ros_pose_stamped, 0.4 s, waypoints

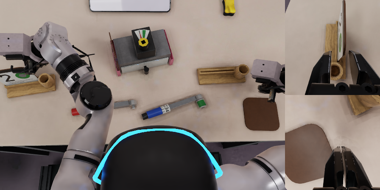R 264 -357 30, 6 16 -99, 92 -39 -1, 0. L 330 324 113, -11 69 -71, 99 14 -2, 24. Camera 62 15 671, 30 -1 -95, -4 -100 0
right_pose: {position: {x: 0.2644, y: -0.3573, z: 0.0304}, orientation: {x: -0.832, y: -0.549, z: -0.069, w: 0.049}}
right_gripper: {position: 0.0000}
left_pose: {position: {x: 0.3303, y: 0.3237, z: 0.1127}, orientation: {x: -0.611, y: -0.694, z: -0.241, w: 0.294}}
left_gripper: {position: 0.0242}

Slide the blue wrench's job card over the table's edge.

right_pose: {position: {x: 0.2624, y: -0.3605, z: 0.0307}, orientation: {x: -0.835, y: -0.544, z: -0.068, w: 0.050}}
left_pose: {position: {x: 0.3304, y: 0.3235, z: 0.1128}, orientation: {x: -0.611, y: -0.694, z: -0.241, w: 0.294}}
left_gripper: {position: 0.0256}
